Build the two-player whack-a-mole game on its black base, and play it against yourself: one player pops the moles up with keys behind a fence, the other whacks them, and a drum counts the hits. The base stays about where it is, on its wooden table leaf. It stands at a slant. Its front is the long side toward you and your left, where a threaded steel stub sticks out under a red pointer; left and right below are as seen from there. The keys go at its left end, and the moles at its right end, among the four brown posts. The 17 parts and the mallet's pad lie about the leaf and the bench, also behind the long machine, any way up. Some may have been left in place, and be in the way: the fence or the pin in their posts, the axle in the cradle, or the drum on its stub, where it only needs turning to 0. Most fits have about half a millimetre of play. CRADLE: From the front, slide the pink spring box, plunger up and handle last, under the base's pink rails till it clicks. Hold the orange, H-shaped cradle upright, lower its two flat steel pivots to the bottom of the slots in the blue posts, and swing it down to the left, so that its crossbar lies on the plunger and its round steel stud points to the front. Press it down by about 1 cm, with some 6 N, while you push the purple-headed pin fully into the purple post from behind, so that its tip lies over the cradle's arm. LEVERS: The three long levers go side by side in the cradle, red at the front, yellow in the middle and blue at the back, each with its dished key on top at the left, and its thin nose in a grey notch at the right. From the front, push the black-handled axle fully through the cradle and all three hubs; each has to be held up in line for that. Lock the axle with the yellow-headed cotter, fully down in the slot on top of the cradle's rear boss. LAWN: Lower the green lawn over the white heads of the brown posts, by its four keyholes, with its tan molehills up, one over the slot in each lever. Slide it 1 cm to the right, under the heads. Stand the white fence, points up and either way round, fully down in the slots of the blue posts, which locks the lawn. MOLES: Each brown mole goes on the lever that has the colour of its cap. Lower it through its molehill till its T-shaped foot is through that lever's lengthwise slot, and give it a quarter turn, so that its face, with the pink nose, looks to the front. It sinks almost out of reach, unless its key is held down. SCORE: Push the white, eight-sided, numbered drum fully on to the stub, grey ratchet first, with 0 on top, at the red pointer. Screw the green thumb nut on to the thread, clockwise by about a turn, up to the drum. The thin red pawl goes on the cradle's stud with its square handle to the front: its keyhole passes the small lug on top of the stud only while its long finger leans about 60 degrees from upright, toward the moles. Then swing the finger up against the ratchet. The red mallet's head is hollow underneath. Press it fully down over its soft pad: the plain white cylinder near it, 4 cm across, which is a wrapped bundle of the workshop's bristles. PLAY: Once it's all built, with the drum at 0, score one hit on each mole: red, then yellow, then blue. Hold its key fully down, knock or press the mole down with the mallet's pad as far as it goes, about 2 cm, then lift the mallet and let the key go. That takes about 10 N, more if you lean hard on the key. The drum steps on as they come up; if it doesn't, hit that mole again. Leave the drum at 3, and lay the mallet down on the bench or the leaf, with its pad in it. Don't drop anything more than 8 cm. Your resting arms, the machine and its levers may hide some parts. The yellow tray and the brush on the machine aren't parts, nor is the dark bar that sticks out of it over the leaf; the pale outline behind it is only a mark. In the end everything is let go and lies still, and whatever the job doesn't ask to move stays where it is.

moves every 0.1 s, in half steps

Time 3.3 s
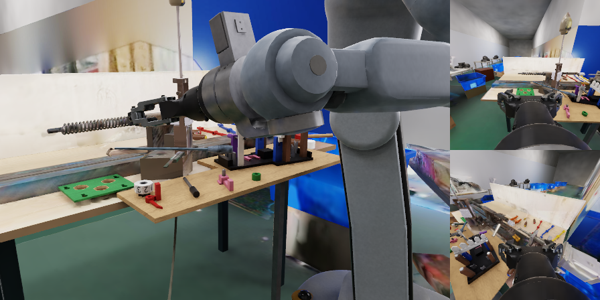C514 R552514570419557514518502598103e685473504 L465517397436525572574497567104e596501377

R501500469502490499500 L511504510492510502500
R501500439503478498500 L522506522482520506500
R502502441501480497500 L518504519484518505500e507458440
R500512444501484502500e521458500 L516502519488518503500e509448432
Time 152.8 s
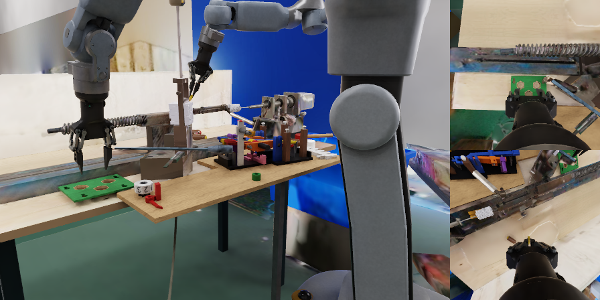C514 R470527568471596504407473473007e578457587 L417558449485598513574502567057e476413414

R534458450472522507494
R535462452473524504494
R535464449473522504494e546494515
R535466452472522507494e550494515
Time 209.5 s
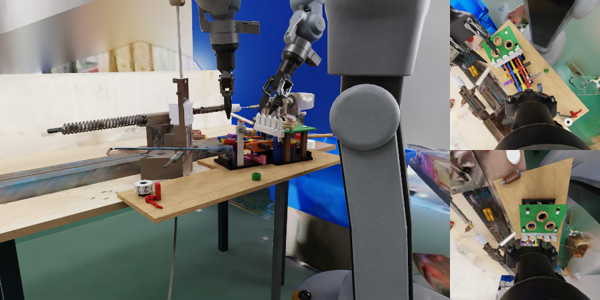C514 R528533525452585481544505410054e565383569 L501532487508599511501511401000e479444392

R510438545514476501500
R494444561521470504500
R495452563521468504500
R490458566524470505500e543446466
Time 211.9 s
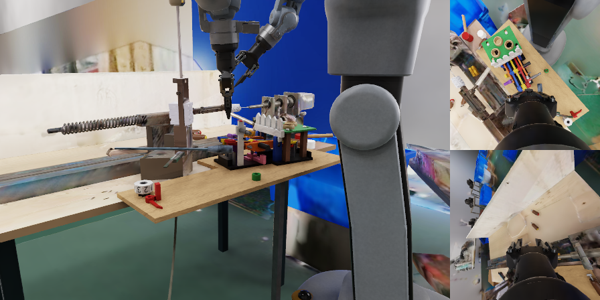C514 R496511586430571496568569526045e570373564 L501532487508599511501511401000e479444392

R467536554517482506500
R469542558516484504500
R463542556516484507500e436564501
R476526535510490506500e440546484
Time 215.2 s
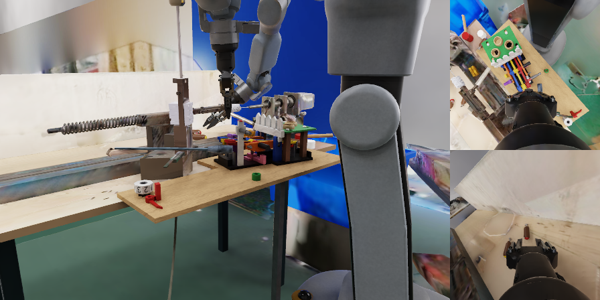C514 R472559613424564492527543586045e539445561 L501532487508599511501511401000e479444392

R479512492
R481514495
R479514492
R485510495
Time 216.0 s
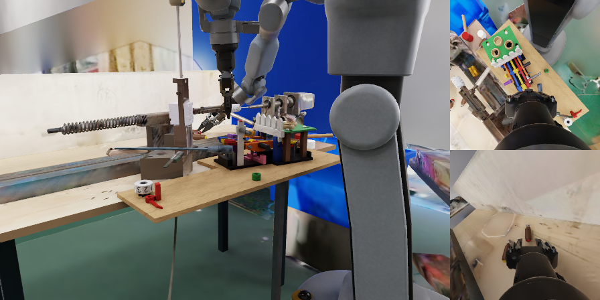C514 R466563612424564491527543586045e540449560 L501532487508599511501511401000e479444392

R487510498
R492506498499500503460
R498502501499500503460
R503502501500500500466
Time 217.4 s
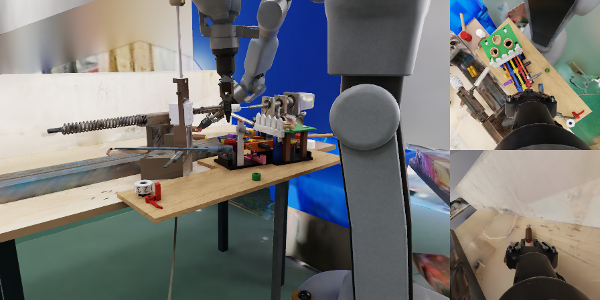C514 R466560612423563491526544586025e539447560 L501535488507599512500512401000e479445393

R515436475489514490490 L503546498e498500508
R516450477492512491490 L502536496e497492506
R525456476491514489490 L498524497
R530452468489518485490 L497516499
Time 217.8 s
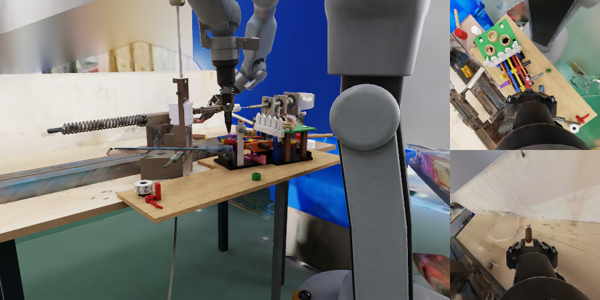C514 R468549608427568494537547580025e534431554 L501542488508599511500511401000e479445394

R525440464488520488490 L499518498
R528444461488520488490e502398480 L501512497
R534452455488520488490e514396487 L502506499
R526448450488520491490 Le497484502
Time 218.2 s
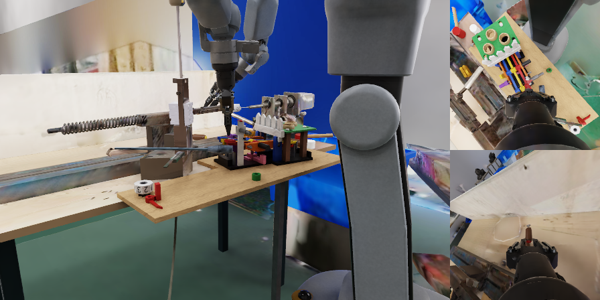C514 R473537600433574499553549569025e534409549 L501544488508599511500511401000e479446395

R531452450488520488490 Le495482503
R530454443487520489490e532406491
R528454444488520491490e542408501
R520470463491512496490
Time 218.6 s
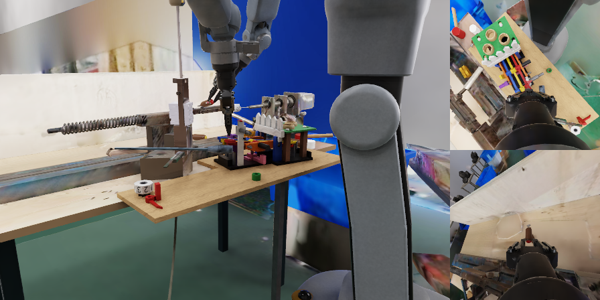C514 R478528591438579501565550558025e539392546 L501544488508599511500511401000e478444395

R521472460490510494490
R530468452486514492490e545438511
R527456443487514494490e560424516
R517470462491510496490 Le498486501
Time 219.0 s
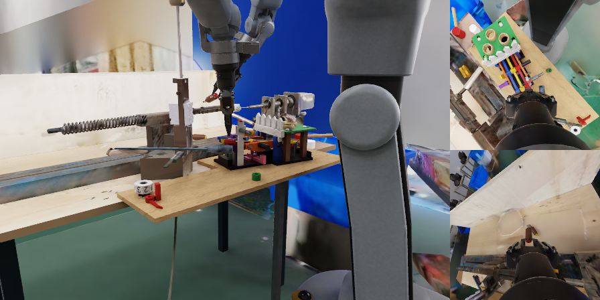C514 R483522584442581500572551548025e547381547 L501544488508599511500511401000e478444395

R521474460488508495490 Le497484502
R529470451484510493490e557452522
R531462442484512493490e576444532
R518472459489508497490
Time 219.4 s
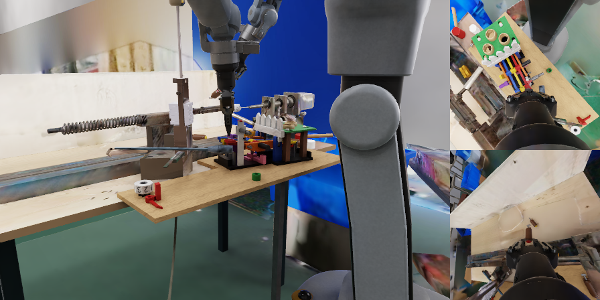C514 R488516576446584497577551538025e558372551 L501544488508599511500511401000e478442396

R521476457488504495490
R534474450483506491490e557470522
R536466442482506492490e573466529
R521476460487504498490
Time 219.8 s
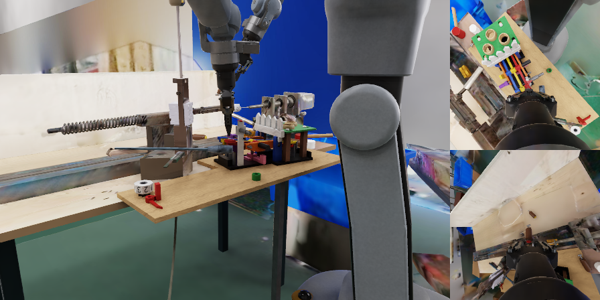C514 R494512567449586490581551529025e567367554 L501544488508599511500511401000e478442396

R524480458487502494490
R535478449482502489490
R538470443481500490490e558480520
R527482463487500494490e548492527 Le498488501
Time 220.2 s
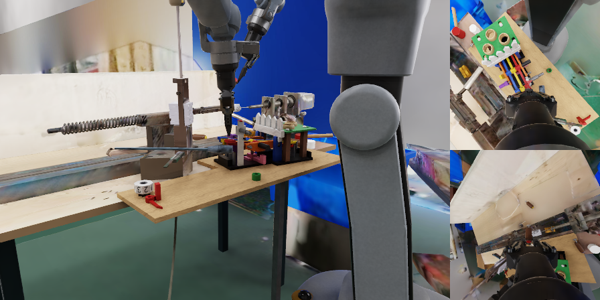C514 R501508559455587481584549523025e574363554 L501544488508599511500511401000e478442396

R526484462486498492490 Le498488501
R537482448483496487490
R543478443480498486490
R526486466487498494490e538502526
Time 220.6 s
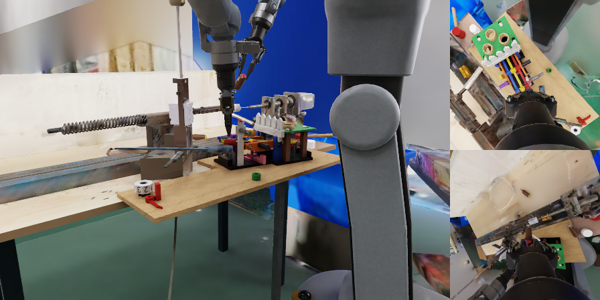C514 R507505550463588470588544519025e580361556 L501544488508599511500511401000e478441396

R528492465488496491490e540508537
R539490452482496485490
R539486445482494485490
R542492450482496485490e527514531
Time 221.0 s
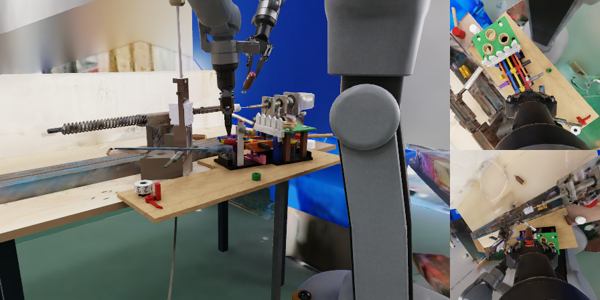C514 R515504541473587460591537517025e585363560 L501544488508599511500511401000e478441396

R547496445480494482490e531526545
R539498447481496483490
R537504448484496484490
R543510447483496482490e509538543
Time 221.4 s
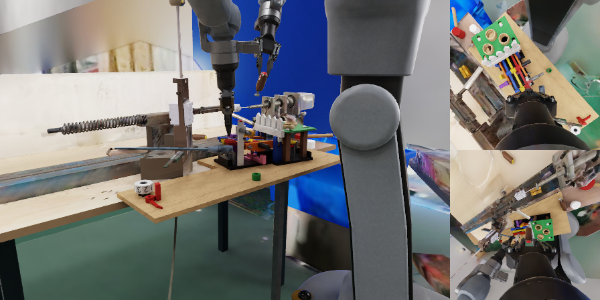C514 R522505532483584449595529515025e587366565 L501544488508599511500511401000e478441396

R542510450483496482490e519546556
R539516447481500483490
R538524446482502481490
R541526448483502480490e491556544
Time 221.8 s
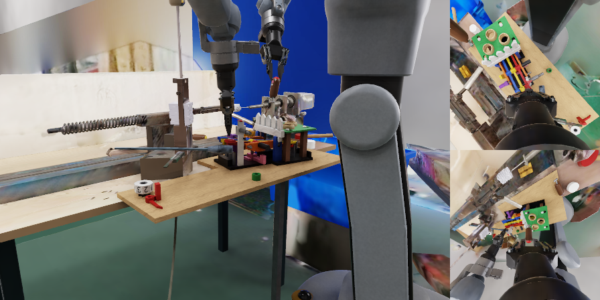C514 R532510520495578438598516513025e586375574 L501544488508599511500511401000e478441396

R534530455487502482490e502564552
R521528460488506488490
R519526468491504489490
R515522475492504491490e499542526
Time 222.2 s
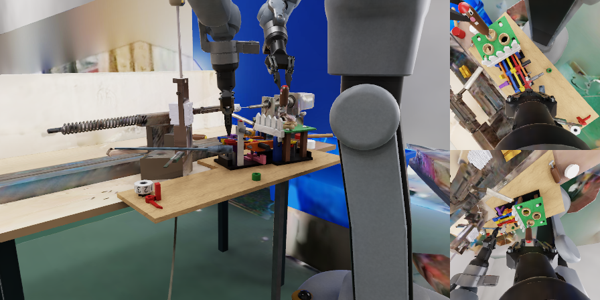C514 R537516514500574433599508509025e584384580 L501544488508599511500511401000e478441396

R511516482494502494490e510542529
R506512487495502496490
R504512491496502498490
R505514493498504497490e507526517
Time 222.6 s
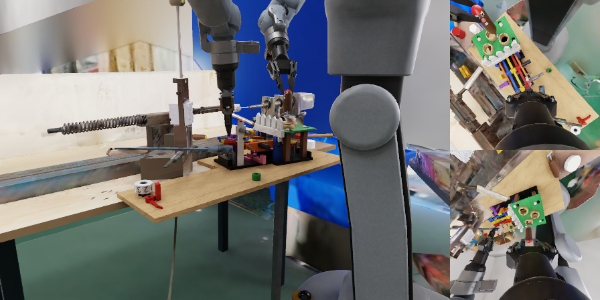C514 R539519511502572431600505508025e585390584 L501544488508599511500511401000e478441396

R504512491e511528519
R506510490496502498490
R506508490495502496490
R505508493
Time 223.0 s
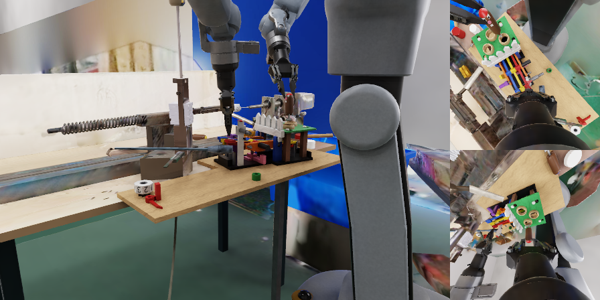C514 R540522509502571429600502505025e586395587 L501544488508599511500511401000e478441396

R500504496
Re507510508
Re508510507
hold
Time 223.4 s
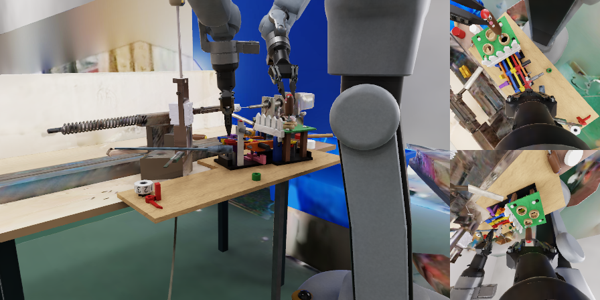C514 R540522509502571429600502505025e586396587 L501544488508599511500511401000e478441396

hold
hold
R500514500
R500526500498500501490
R500532500
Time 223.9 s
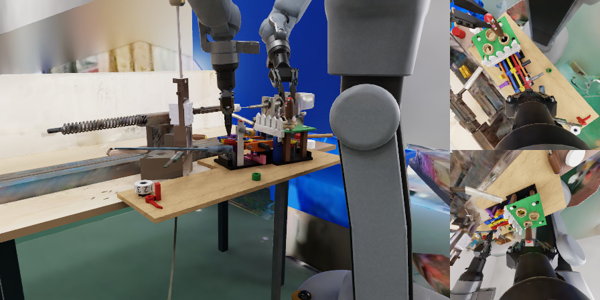C514 R540526509502570429600502505025e585399588 L501544488508599511500511401000e478441396

R497532499497500502490e496538514
R497524499e503534512
R497516499
R497512499
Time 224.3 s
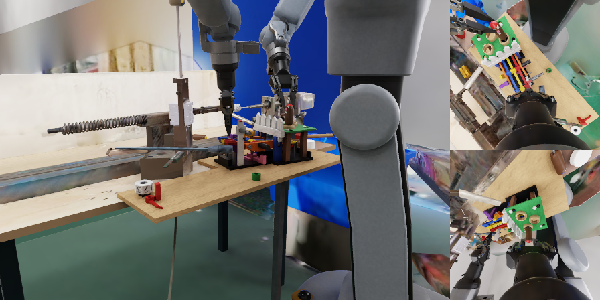C514 R540530509502569428600503505025e585404590 L501544488508599511500511401000e478441396

R497514499
R498514501e504520507
R497512499e505520509
R500520500
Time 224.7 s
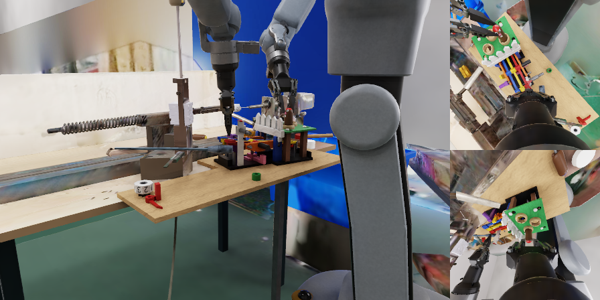C514 R539533509501569428600503505025e584407591 L501544488508599511500511401000e478441396

R500526500
R500520500
R500516500
R500516500e500520504
